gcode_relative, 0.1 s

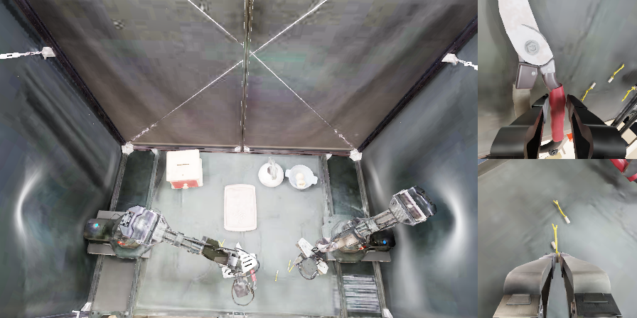R -116 -234 55, -30 55 -78, 72 67 18, 3. L -132 -47 53, -10 -50 -86, 32 -83 45, 19. Camera -215 21 1247, 44 -1 -90, 2 -100 2

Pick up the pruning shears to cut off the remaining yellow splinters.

T1 G91 G1 X8.2 Y9.1 Z-0.3 A0.8 B1.1 C-6.0 S0.0
T2 G91 G1 X-4.6 Y-4.4 Z3.0 A-4.5 B1.3 C-1.0 S0.0
